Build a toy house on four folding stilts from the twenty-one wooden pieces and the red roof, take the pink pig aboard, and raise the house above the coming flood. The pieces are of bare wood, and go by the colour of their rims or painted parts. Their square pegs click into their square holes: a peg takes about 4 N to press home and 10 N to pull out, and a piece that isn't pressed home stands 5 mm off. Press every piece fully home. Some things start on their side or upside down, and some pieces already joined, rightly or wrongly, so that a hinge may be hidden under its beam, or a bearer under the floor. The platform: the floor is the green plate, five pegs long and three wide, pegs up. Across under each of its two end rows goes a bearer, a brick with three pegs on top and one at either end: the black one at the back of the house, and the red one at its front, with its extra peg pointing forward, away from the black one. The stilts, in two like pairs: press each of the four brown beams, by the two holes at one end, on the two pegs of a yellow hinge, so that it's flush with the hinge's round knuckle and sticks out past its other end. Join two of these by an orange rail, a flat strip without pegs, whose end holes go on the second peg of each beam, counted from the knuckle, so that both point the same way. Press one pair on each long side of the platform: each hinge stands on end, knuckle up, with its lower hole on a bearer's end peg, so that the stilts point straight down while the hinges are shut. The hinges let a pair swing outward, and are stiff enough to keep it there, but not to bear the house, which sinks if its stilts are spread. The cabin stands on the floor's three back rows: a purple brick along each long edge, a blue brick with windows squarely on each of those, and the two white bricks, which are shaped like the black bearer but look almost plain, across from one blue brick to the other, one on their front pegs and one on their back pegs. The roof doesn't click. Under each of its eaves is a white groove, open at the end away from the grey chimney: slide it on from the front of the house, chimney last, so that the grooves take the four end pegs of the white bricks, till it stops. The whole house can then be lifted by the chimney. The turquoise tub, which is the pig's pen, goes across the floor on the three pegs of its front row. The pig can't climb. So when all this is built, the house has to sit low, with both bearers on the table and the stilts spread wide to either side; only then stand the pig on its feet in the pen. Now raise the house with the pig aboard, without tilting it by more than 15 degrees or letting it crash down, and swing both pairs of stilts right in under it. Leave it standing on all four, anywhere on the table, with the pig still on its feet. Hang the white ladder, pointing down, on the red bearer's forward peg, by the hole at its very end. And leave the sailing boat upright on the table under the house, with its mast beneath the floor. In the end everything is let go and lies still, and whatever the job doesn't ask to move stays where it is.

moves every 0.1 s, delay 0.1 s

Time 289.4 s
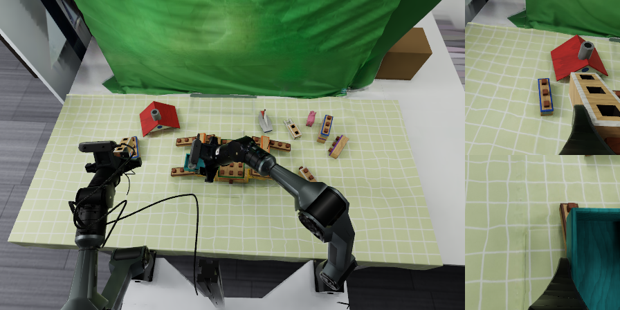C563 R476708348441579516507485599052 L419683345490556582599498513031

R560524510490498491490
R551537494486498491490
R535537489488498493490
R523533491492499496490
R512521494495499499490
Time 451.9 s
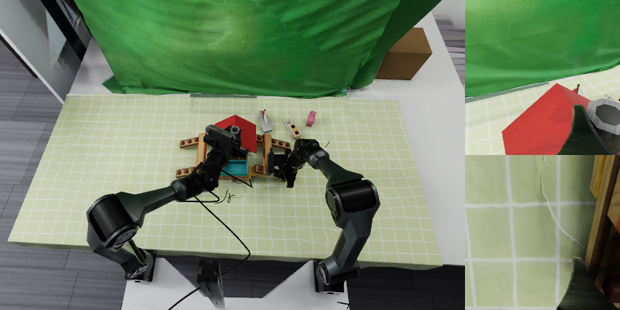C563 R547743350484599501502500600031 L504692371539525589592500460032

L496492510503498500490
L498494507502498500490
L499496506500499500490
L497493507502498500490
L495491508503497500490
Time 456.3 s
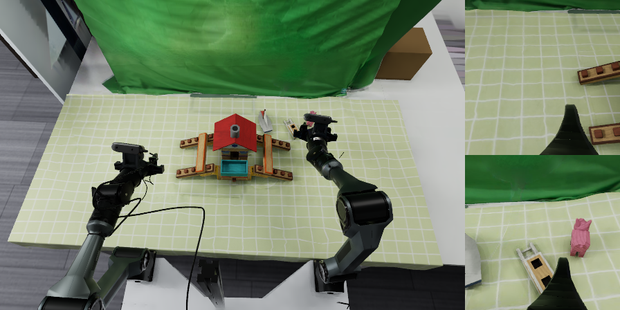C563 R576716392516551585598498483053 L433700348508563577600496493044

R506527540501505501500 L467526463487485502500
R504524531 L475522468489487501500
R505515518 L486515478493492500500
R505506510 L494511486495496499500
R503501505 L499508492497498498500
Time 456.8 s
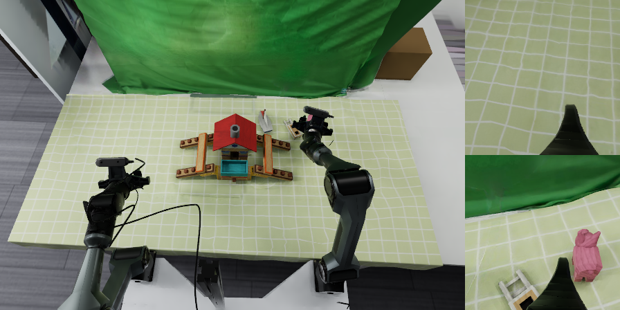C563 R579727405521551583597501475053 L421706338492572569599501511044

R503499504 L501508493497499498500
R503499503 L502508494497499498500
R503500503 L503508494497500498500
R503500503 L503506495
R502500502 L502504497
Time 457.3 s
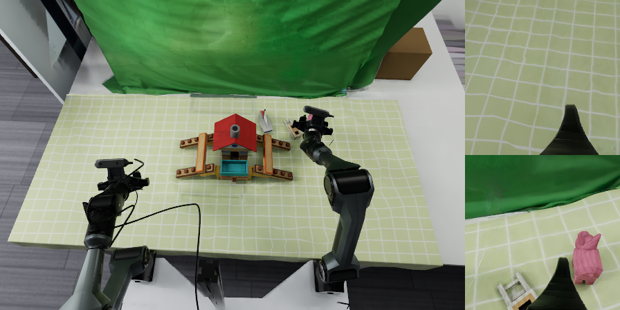C563 R579727405521550584597501475053 L420708336492574567599500512044

L501502498
hold
hold
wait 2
R501506506
R502513512
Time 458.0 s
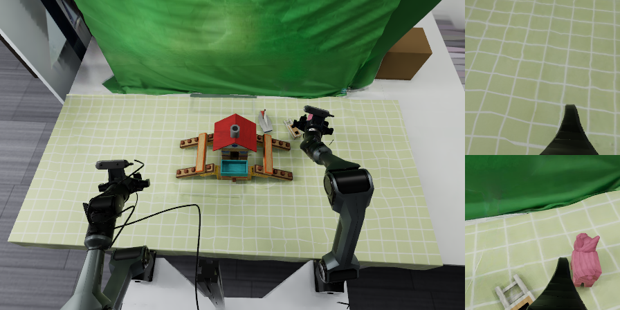C563 R580727406522550584597500475053 L421709336493574567599499512044

R503517517
R504519518
R504516516
R503514513500501500500
R502510510
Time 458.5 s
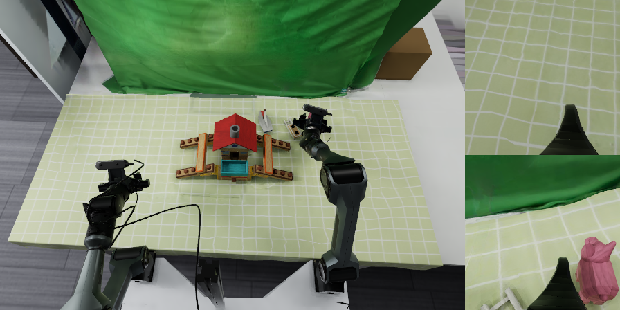C563 R581734413522550584597500475053 L421709336493574567599499512044

R501508508
R501504504501500500494
R501502501500500500494
hold
hold
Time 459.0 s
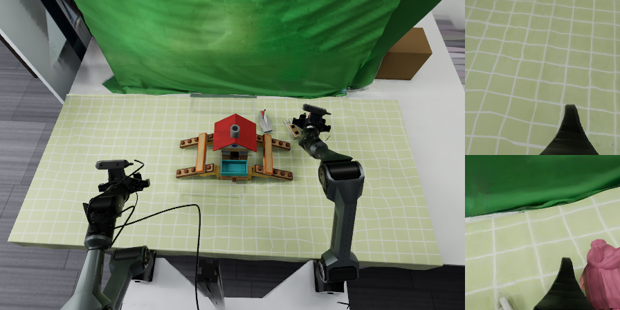C563 R582736415523549584597499475048 L421709336493574567599499512044

hold
hold
R500500500500500501460
R500500500500500501460
R500500500500500501467
R499500500500500500473
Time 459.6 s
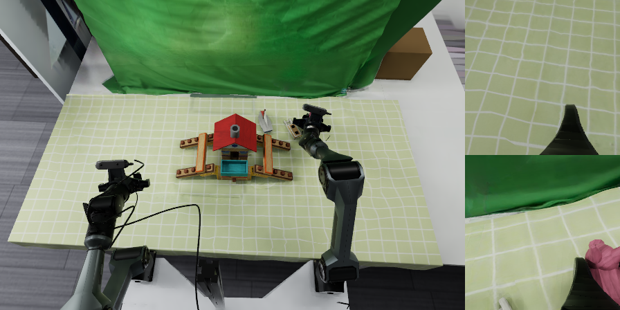C563 R582736415523549584597500474027 L421709336493574567599499512044

R499500500500500500473
R499500500500500500473
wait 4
R499483499
R498467498
R499455477500499500490
R500448457500498500490
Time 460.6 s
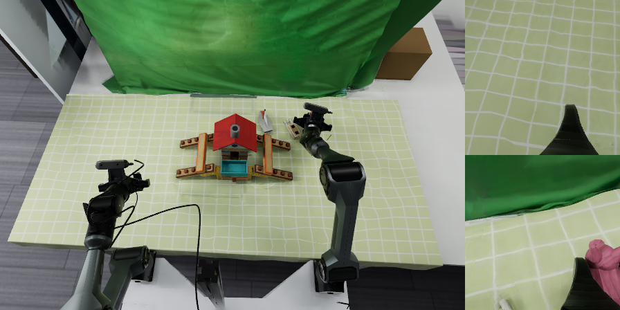C563 R582732414523550583596499473028 L421709336493574567599499512044

R487448450503493499490
R473451452505488498490
R454453465509481499490
R439453475512476499490
R432457477512474500490
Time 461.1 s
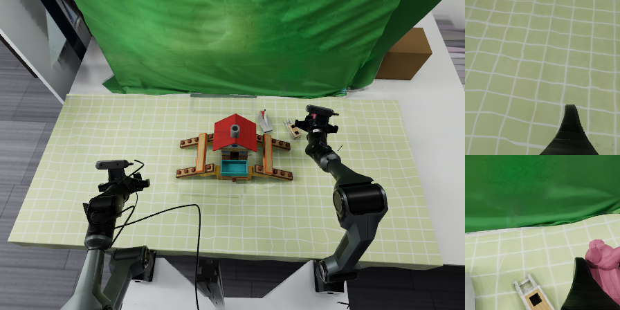C563 R574710398512543590599500486028 L421709336493574567599499512044

R430460475511473500490
R432463469510473500490
R433465464509472500490
R436470457508472500490
R436474452506472500490
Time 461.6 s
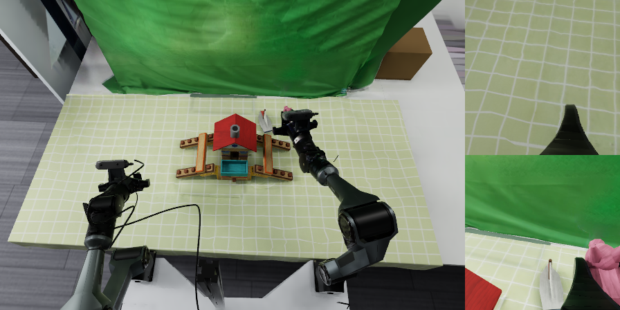C563 R545694388476530593597499525028 L421709336493574567599499512044

R439479446505472499490
R442483441503471499490
R448489435502471497490
R452494431500471496490
R458503427498471494490
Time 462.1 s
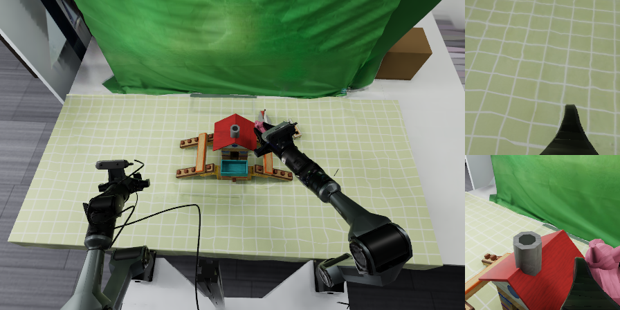C563 R520687367443526578579495561028 L421709336493574567599499512044

R462510425496471492490
R465531450491477490490
R467549476487483488490
R473555501487490490490
R479554516489496492490
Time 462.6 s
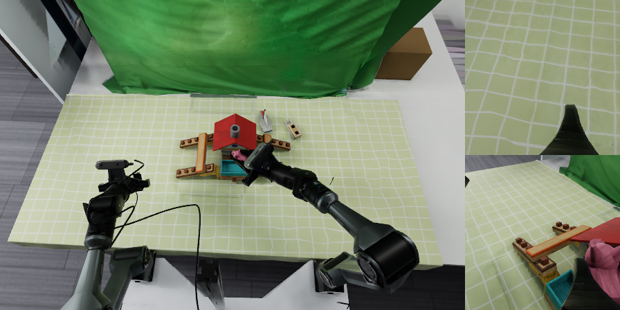C563 R504696347425541551554495584028 L421709336493574567599499512044

R487542518493498496490
R493532515497499498490
R496516509
R499505506
R499498503
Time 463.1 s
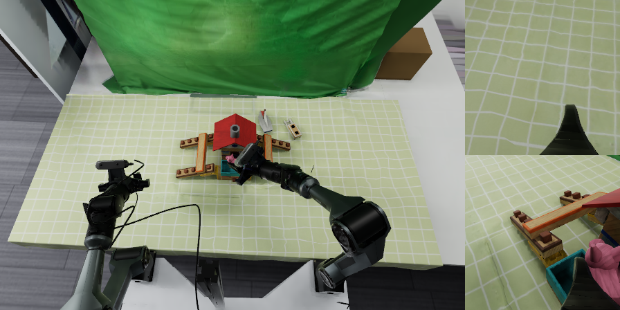C563 R500712352427551545552499585028 L421709336493574567599499512044

R499497502
R500498502
R500498502
R500498502
hold
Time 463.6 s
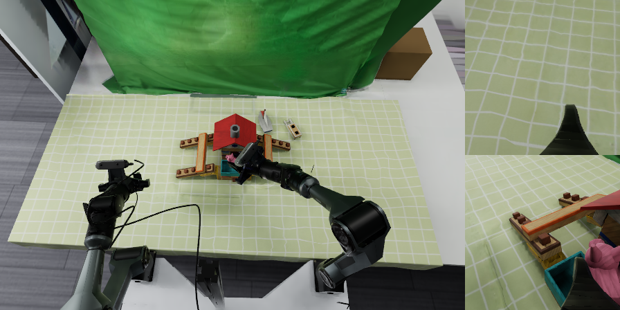C563 R500712353426550545552499585028 L421709336493574567599499512044

hold
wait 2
R499502500
R499503500
R499506500
R499509499
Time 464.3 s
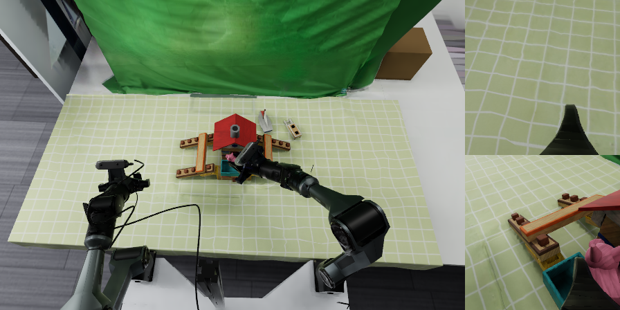C563 R500712353426550546552499585028 L421709336493574567599499512044

R500513499
R500516498
R501517496
R502517496
R503519497
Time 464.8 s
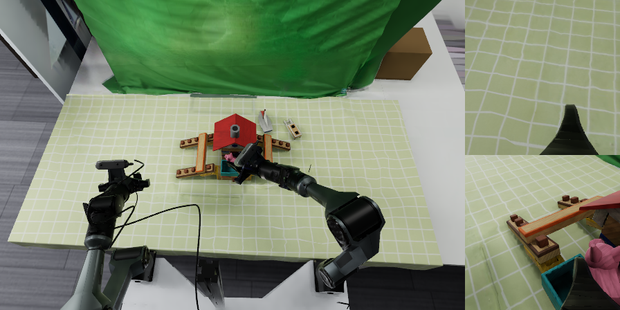C563 R499714354425547546552499586028 L421709336493574567599499512044

R503521497498500498490
R504522497497501497490
R506523497497501496490
R507522498496501495490
R507522498496501495490
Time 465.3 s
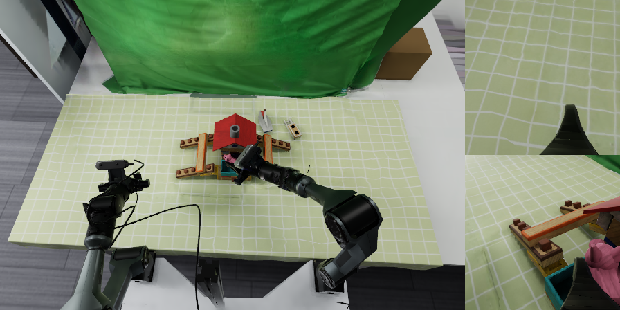C563 R498714354423543546551498586028 L421709336493574567599499512044

R507522498496502495490
R507522498496502494490
R508522498496502494490
R508522498496502494490
R508522498496502494490
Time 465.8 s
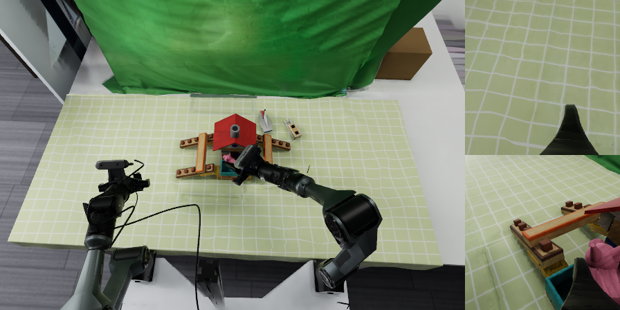C563 R498714354422543546550498586028 L421709336493574567599499512044

R508522498496502494490
R503506498498500498490
R498489499501499501490
R499488499
R499488499
R501491498
R501494499
R502496499
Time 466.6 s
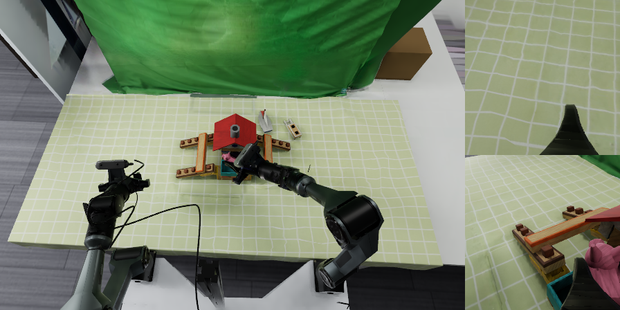C563 R497712354421542546550499587028 L421709336493574567599499512044

R502497499
R501497499
R502497499
R501497499
hold
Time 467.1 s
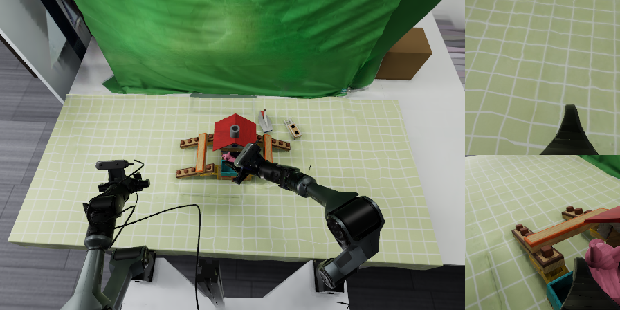C563 R498711353422542546550498587028 L421709336493574567599499512044

hold
hold
hold
R505503499497501496490
R510507498494503492490
R508510498495503494490
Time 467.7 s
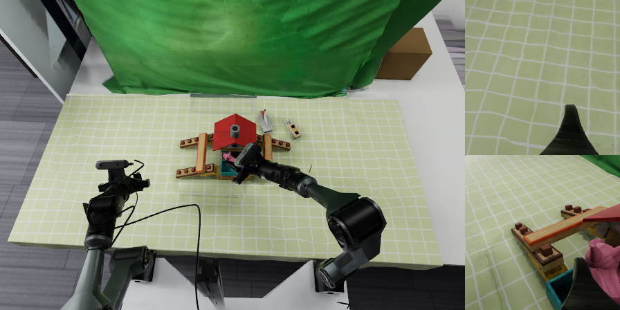C563 R499711353423545546551499586028 L421709336493574567599499512044

R505512500497502497490
R501513500
R500517499
R500520498
R499521497
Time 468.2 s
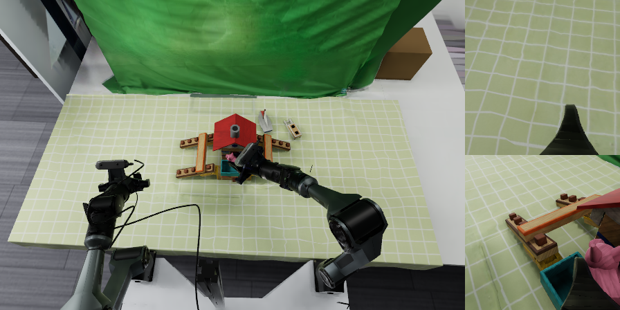C563 R500714354426549547553498585028 L421709336493574567599499512044

R499518496
R499515496
R499513496
R499513496
R499511496
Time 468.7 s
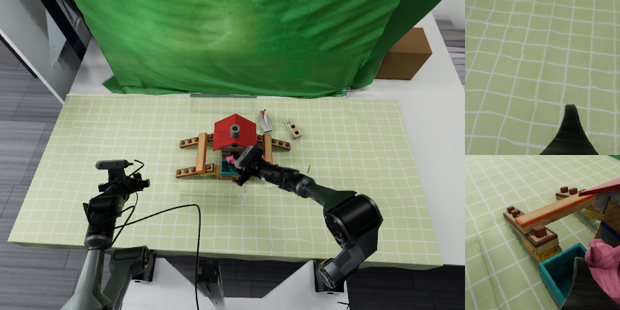C563 R500718354426549547553498585028 L421709336493574567599499512044

R499510496
R499508496
R499508496
R499508496
R499508496
R499507497
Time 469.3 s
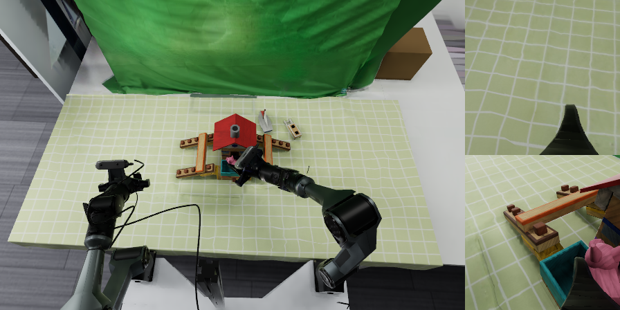C563 R500719354426549546553499585028 L421709336493574567599499512044

R500504498
R500502499
hold
hold
hold
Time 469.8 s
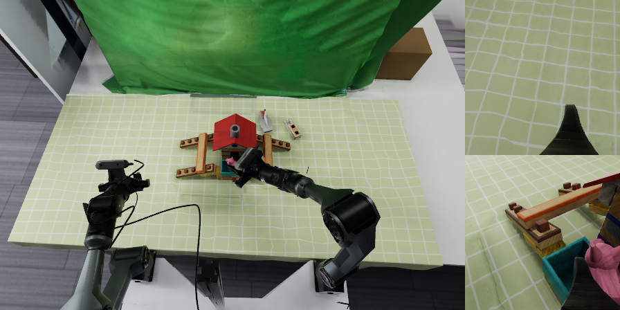C563 R500720353426549546552500585028 L421709336493574567599499512044

R500501500500500499519
R500501500500500499519
R501501500500500500515
hold
R511488494
R520475487
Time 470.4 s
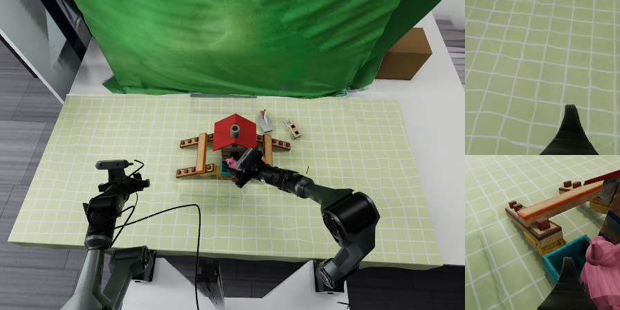C563 R501720353426550546552500585045 L421709336493574567599499512044

R527453478505500503500
R528438472510501505500
R531436489514508504500
R534439509516515502500
R537457540511523497500
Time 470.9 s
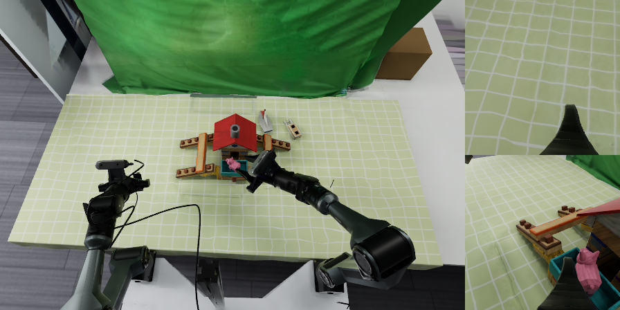C563 R510700345425540552554493584045 L421709336493574567599499512044

R538472562507528494500
R540482574502530492495
R542489576499531492495
R548499574492533491500
R553505573487535489500
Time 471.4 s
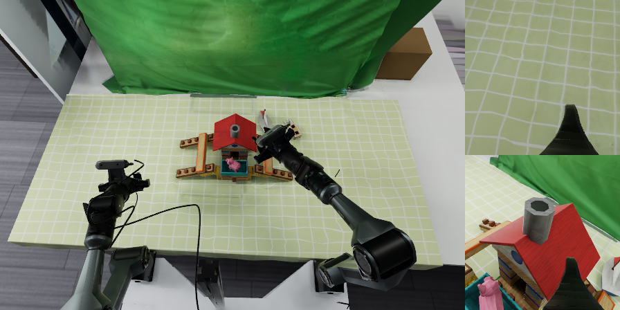C563 R524691369453542577579482558041 L421709336493574567599499512044

R553517562477534490500
R550528550469532491500
R531537531462522496494
R514540517458514500494
R494536521467505503500
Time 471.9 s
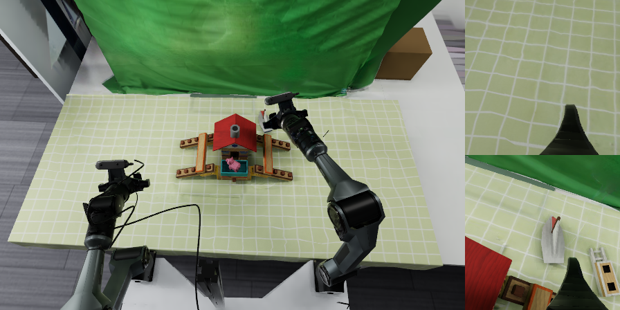C563 R542702392492574567596487526037 L421709336493574567599499512044

R481532530477500505500
R480526541491498504500
R483522545499499504500
R490519536503500502500
R495517526503501501500
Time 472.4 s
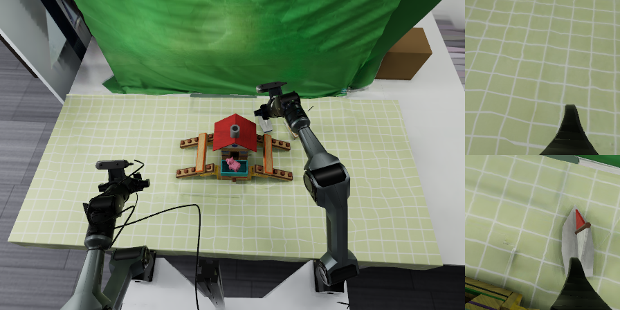C563 R535717406487587547596499527036 L421709336493574567599499512044

R499507515
R501497510503501501500
R502491507503501501500
R502488506503501501500
R502489506503501501500
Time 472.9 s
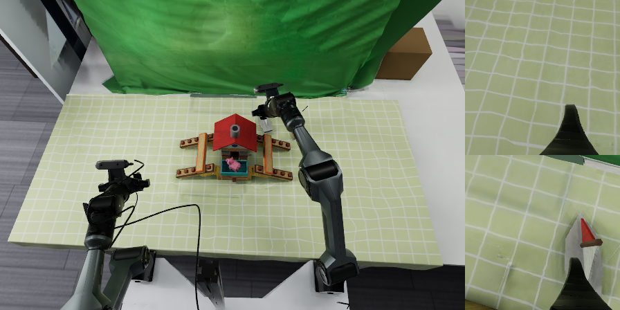C563 R534723410487587547596500527036 L421709336493574567599499512044

R503490505
R503493503
R502495502
R501496501
R500497501
